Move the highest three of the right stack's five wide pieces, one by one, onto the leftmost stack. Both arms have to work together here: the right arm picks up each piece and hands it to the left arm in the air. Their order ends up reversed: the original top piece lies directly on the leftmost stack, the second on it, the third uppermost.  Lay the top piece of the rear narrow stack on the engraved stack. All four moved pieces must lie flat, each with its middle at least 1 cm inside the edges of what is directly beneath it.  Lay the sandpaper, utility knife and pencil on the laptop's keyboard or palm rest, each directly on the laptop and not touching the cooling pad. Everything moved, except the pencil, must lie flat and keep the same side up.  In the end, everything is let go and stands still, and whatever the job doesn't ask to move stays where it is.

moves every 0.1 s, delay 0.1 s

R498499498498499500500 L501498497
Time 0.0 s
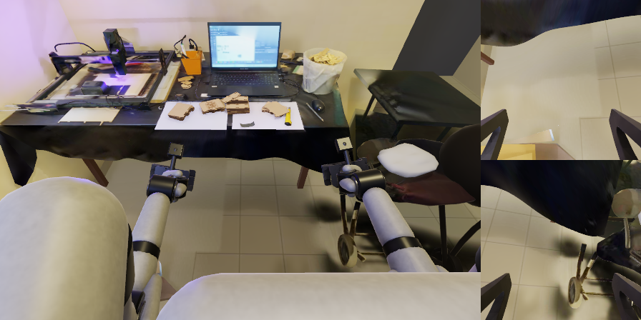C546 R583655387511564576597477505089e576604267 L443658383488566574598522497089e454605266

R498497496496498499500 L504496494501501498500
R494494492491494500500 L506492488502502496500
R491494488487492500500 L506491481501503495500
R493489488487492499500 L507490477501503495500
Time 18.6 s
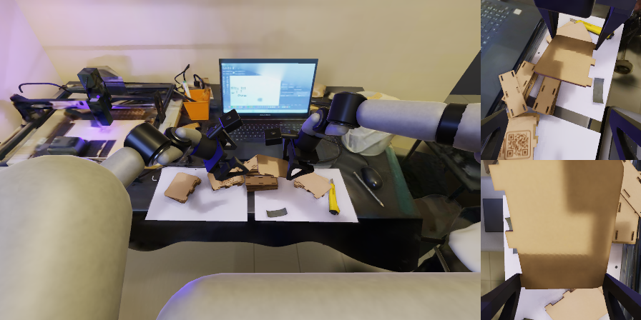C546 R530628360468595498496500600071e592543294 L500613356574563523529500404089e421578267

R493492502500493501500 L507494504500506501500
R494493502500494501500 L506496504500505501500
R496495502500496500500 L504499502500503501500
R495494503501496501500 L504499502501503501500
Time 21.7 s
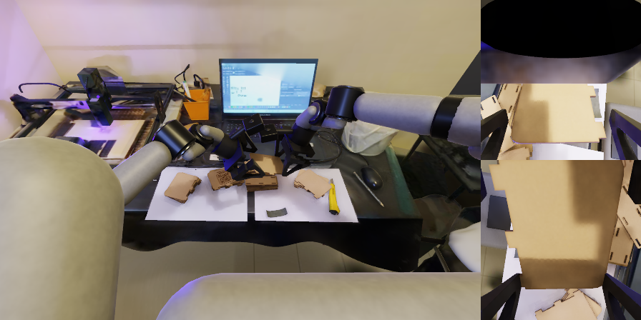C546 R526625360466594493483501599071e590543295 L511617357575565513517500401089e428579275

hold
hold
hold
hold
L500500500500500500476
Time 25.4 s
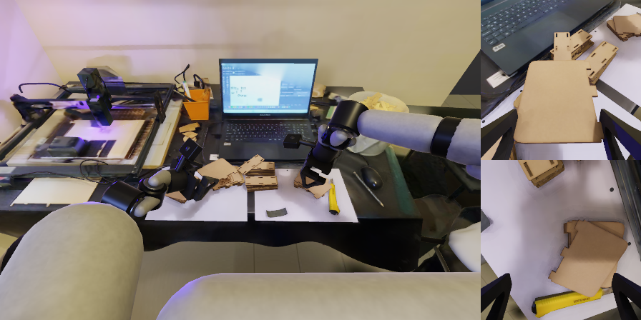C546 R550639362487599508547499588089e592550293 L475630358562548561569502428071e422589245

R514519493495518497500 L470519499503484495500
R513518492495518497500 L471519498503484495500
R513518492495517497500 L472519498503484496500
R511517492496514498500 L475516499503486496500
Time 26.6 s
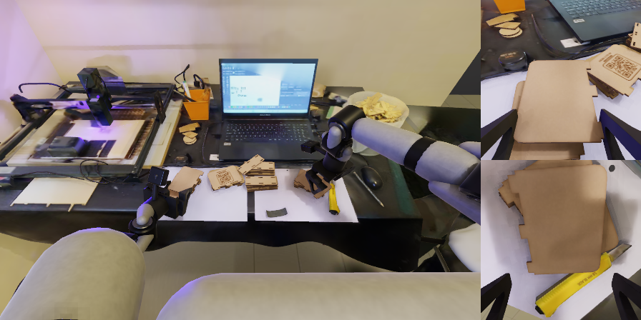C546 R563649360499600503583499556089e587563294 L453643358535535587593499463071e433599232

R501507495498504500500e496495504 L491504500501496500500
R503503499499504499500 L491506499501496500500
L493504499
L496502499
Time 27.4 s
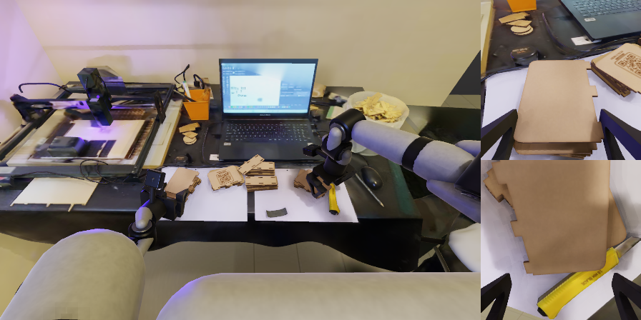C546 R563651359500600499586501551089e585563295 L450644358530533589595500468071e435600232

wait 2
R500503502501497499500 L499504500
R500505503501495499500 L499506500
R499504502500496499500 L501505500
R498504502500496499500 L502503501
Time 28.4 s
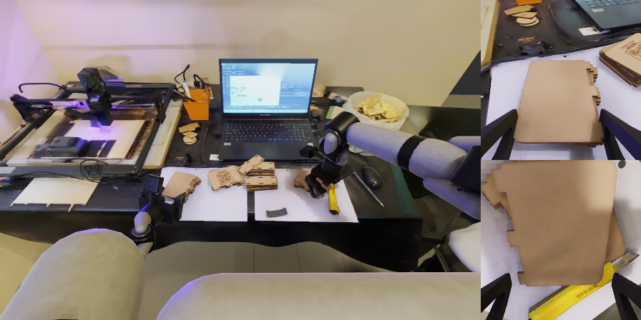C546 R563654361502600502581498559089e583561297 L448649357528534590595501470071e436601232

R499504499e497495502 L504501502
R500502499e498495502 L504500502
L504500501
L504500501
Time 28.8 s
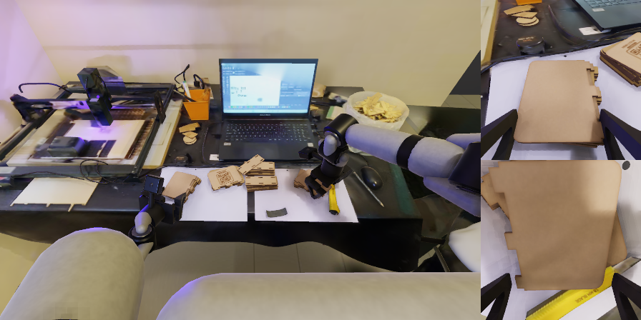C546 R563655361502600502580497560089e583560297 L448649357528534590595501470071e436601232

L504500501
R500502498 L504500501
L503500500
hold
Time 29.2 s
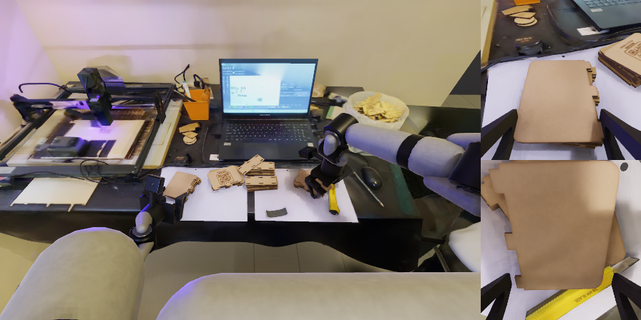C546 R563655361502600502580497560089e583560297 L448649358529533590595501470071e436601232

hold
hold
R500501499
hold
hold
hold
hold
R500501499
R499501499
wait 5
R499501499
hold
hold
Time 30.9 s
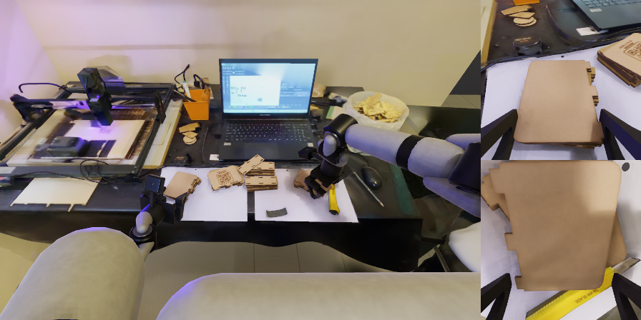C546 R563655361503600502580497560089e583560297 L449649358529533590595500469071e436601233

hold
hold
R500500500500500500476 L500500500499499500520
R500500500500500500476 L500500500499499500520
R500500500500500500487 L499500500499499500514
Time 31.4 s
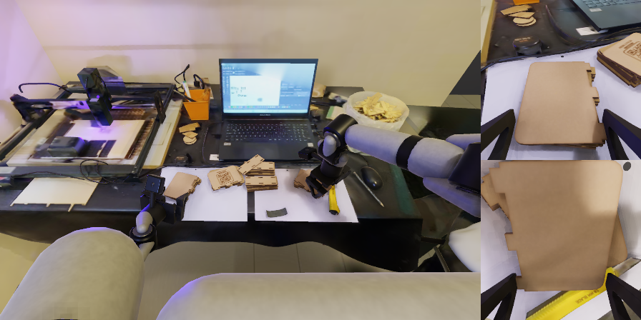C546 R563655361503600502580497560075e583560297 L449649357529534590595500469082e436601233

R500500500500500500494
R500500500500500500494 L498499501
R500500500500500500494 L499499501
R500500500500500500504
hold
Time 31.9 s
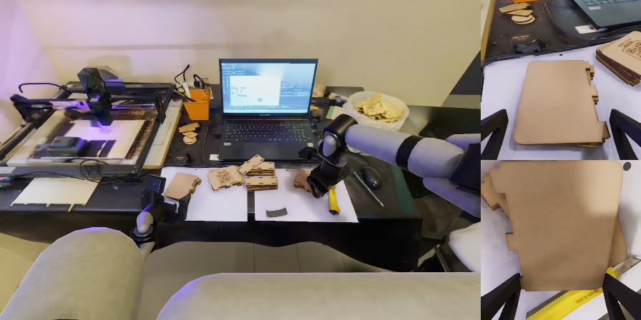C546 R563655361503600502580497560071e583560297 L449650357529535589595500469089e436601232

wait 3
R500496500 L500494497
R499492500 L499489495500501500500
R495485501501495501500 L504483493499505501500
R495480501502492501500 L509483490497508501500
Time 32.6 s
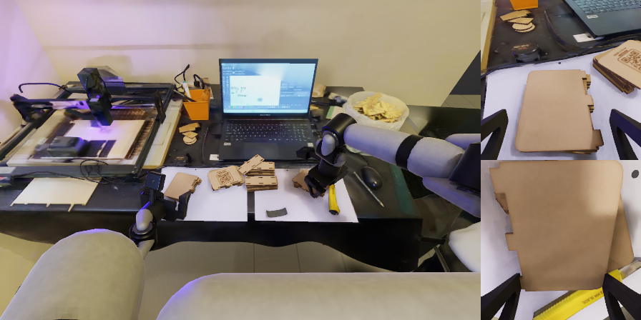C546 R561653360501600502578498563071e584559297 L449645357530535589595501468089e434600231

R490478504503488503500 L522480494496513501500
R485479505504485504500 L527483497495516502500
R484481504504483504500 L530483500495517503500
R485482504504483504500 L530479503496517503500
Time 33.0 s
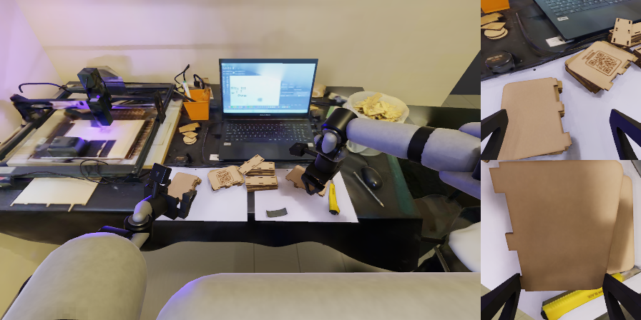C546 R553647359494600505564500577071e587554296 L459638355545541579587501450089e428595233

R485481505504483504500 L532480502496518503500
R485481504503483504500 L531481501496518503500
R484481504503483504500 L531480501496518504500
R484481504503483504500 L530479502496517504500
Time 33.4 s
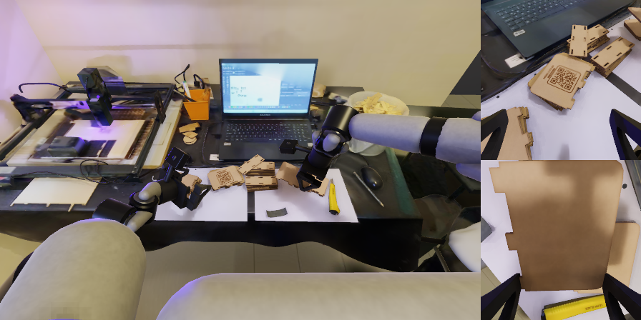C546 R547642360487599507546500589071e589548295 L470631355559547565574500433089e423590240

R484481503502482504500 L530479502497517505500
R484482503502482504500 L529480502497517505500
R484481503502483504500 L528479502498518506500
R483482502501483504500 L527479504498517506500
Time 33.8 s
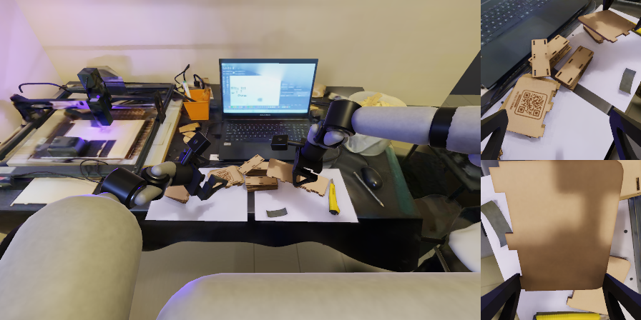C546 R537635360476597505520500598071e590543295 L486622355572554543552499415089e420584253

R483482502500482505500 L526479504498517506500
R483483502500482505500 L526481505498516505500
R485484502500483504500 L526480505499516505500
R486485502500485503500 L524481505500515505500
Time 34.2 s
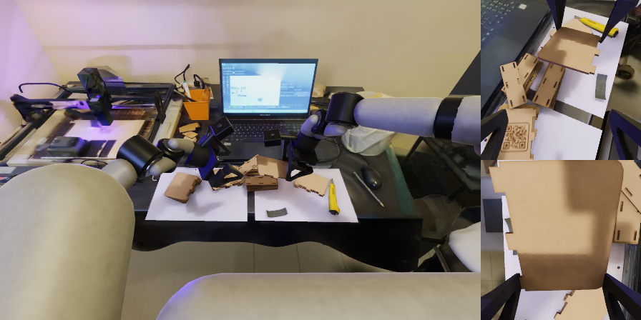C546 R530629360468595497495501600071e590540295 L498615355576561523530499405089e420578264

R490489502500491502500 L513488504500508503500
R492491504501494501500 L507493504500504502500
R495492504501494501500 L506499501499505503500
R496493503501495500500 L510504501499504502500
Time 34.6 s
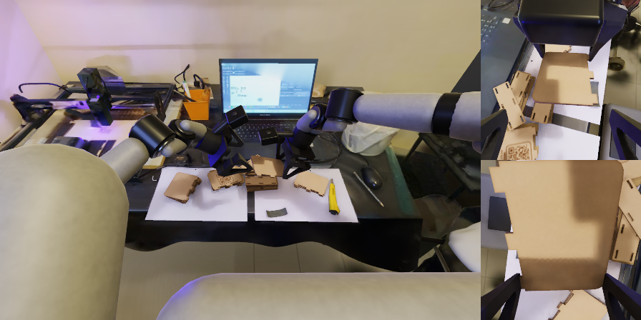C546 R527627359466594493484501599071e589539296 L503611356576564515520500402089e422576271

R498494503 L510506504
R500496503 L506508502
R501497503 L504509501
R501497503 L504509502
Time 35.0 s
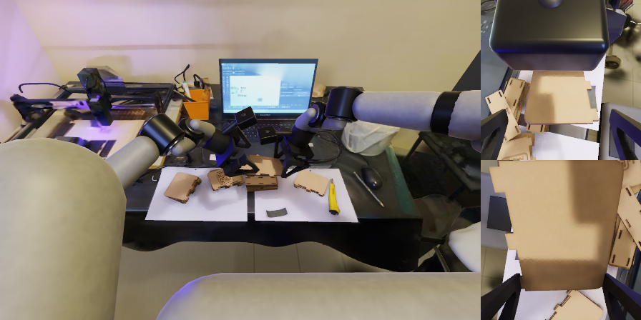C546 R526626359466594493483501598071e588539296 L507612357576564514518500402089e425576273

R501496502 L506510501
R500497502 L503506502
R500498502 L501506503
L502507503
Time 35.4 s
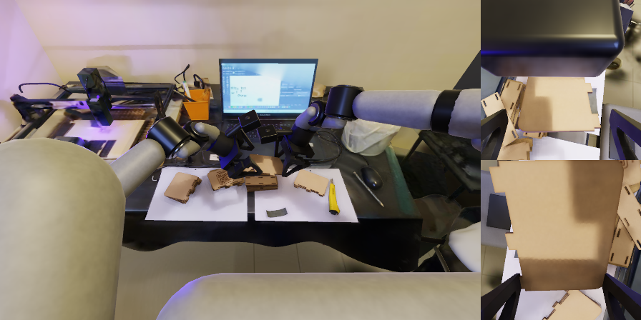C546 R526625360466594493482501598071e588539296 L509615357576564514518500402089e426578274

L505507502
L503505502
L502504502
L500504502
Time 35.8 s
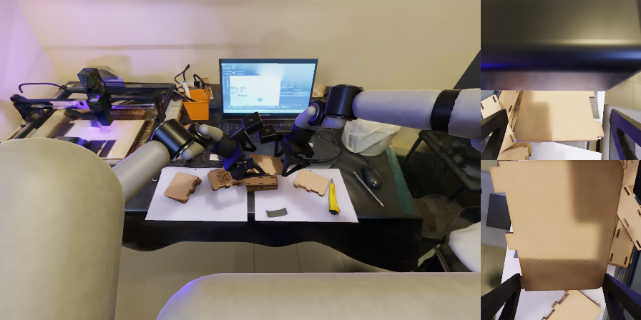C546 R526625360466594493482501598071e588539296 L511616357576564514518500402089e428579275

L499503501
L498503501
L498503501
L498503501
L498503501
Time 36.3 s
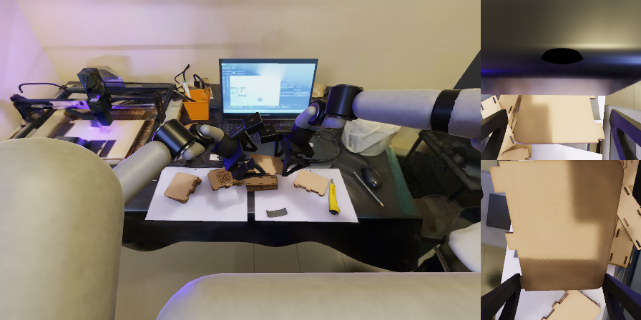C546 R526625360466594493482501598071e588539296 L511616357576564514518500402089e428579275

L499502501
hold
hold
hold
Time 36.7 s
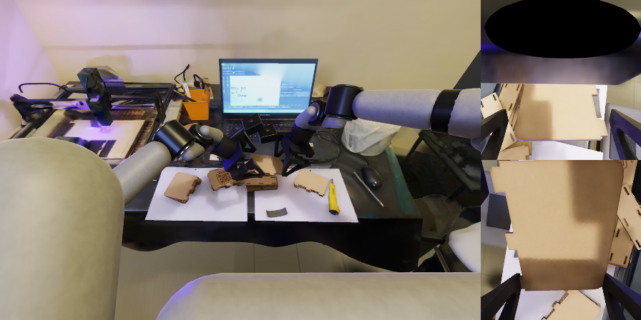C546 R526625360466594493482501598071e588539296 L511617358575564514519500402089e428579275

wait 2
L500500500500500500476
L500500500500500500476
L500500500500500500487
L500500500500500500495
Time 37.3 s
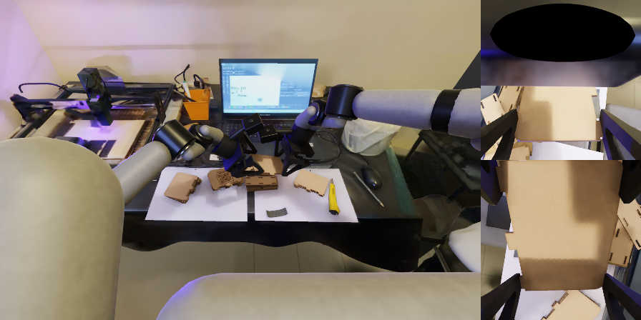C546 R526625360466594493482500598071e588539296 L511617358575564514519500402071e428579275

L500500500500500500495
L500500500500500500495
L500500500500500500505
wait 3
R500500499500500500520
R500500499500500500520
R500500500500501500513
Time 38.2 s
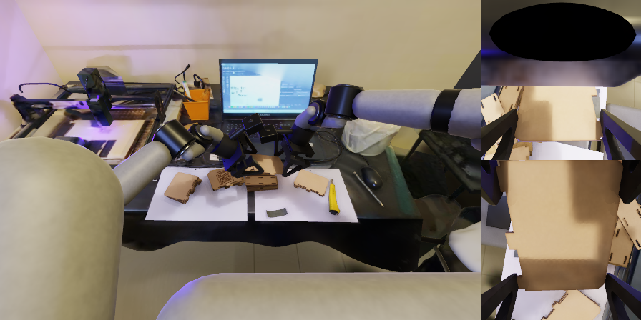C546 R526625360466594493482500598082e588539296 L511617358575564514519500402071e428579275

hold
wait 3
R503501500 L498498499
R506502501 L495496499
R513506502 L486493498500498499500
